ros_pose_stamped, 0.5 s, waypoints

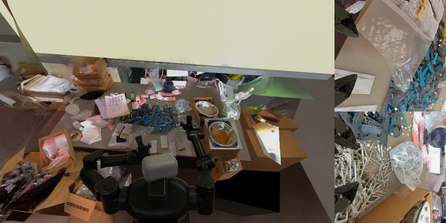R 750 -250 51, 81 0 -59, 0 -100 0, 69. L 460 162 72, 62 10 -78, 31 -94 12, 77. Camera -102 -27 1261, 64 -2 -77, 0 -100 2
right_pose: {position: {x: 0.7499, y: -0.2501, z: 0.0511}, orientation: {x: 0.891, y: -0.001, z: 0.453, w: 0.001}}
right_gripper: {position: 0.0694}
left_pose: {position: {x: 0.4600, y: 0.1618, z: 0.0721}, orientation: {x: 0.928, y: 0.167, z: 0.332, w: 0.005}}
left_gripper: {position: 0.0766}

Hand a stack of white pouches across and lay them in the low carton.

right_pose: {position: {x: 0.7500, y: -0.2502, z: 0.0512}, orientation: {x: 0.891, y: -0.002, z: 0.453, w: 0.001}}
right_gripper: {position: 0.0704}
left_pose: {position: {x: 0.3840, y: 0.2682, z: 0.1032}, orientation: {x: 0.904, y: 0.387, z: 0.179, w: -0.041}}
left_gripper: {position: 0.0764}
